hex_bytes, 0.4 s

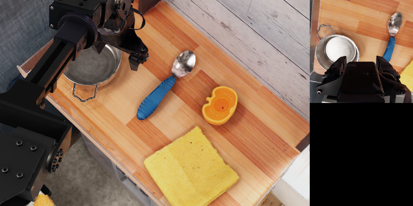R -54 685 324, 4 100 3, 88 -3 -48, 53. Camera 771, 0 94 34, 100 0 0

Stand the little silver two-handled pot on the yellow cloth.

8007F38728177EE752000
